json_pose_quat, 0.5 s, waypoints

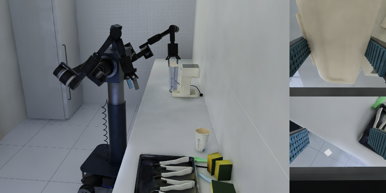R 354 -493 348, 31 -2 -95, 62 -75 22, 84. L 461 445 282, 10 -24 -97, 95 30 2, 69. Base. Camera 780 -1947 852, -23 91 -34, 97 24 0
{"right": {"position": [0.354, -0.493, 0.348], "rotation": [0.063, 0.924, 0.348, 0.146], "gripper": 0.084}, "left": {"position": [0.461, 0.445, 0.282], "rotation": [0.111, 0.588, 0.798, -0.067], "gripper": 0.069}, "base": [0.000, 0.000, 0.000]}

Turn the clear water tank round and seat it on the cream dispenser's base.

{"right": {"rotation": [0.064, 0.924, 0.348, 0.145]}, "left": {"position": [0.463, 0.451, 0.282], "rotation": [0.109, 0.611, 0.781, -0.070], "gripper": 0.028}}
